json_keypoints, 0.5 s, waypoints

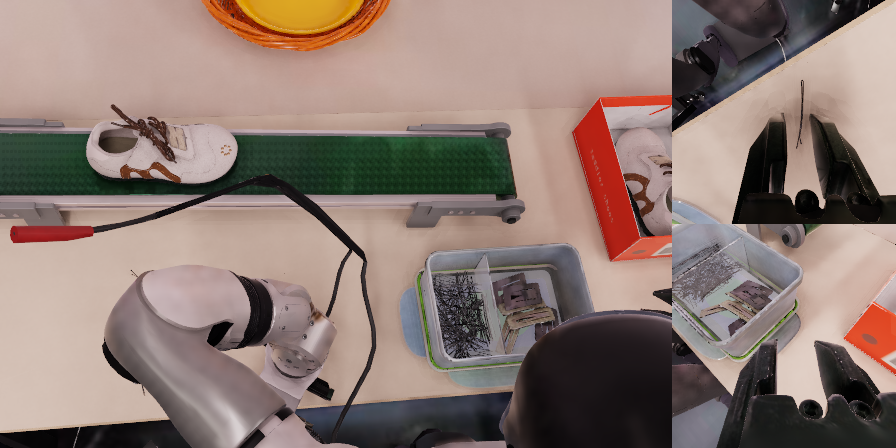R 228 -284 105, 57 58 -58, 71 -71 -2, 26. L 171 140 12, -1 0 -100, 48 88 0, 15. Camera -3 195 852, 40 -13 -91, -4 -99 12
{"right": {"points": [160.1, -354.2, 174.3, 211.9, -268.1, 104.9, 244.5, -300.5, 104.2]}, "left": {"points": [171.7, 139.9, 132.0, 179.1, 155.8, 11.9, 162.2, 124.8, 12.0]}}

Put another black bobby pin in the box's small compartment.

{"right": {"points": [160.1, -354.1, 174.3, 212.1, -268.1, 104.8, 244.5, -300.4, 104.1]}, "left": {"points": [170.0, 140.4, 128.9, 173.6, 150.1, 8.9, 164.0, 132.6, 8.9]}}
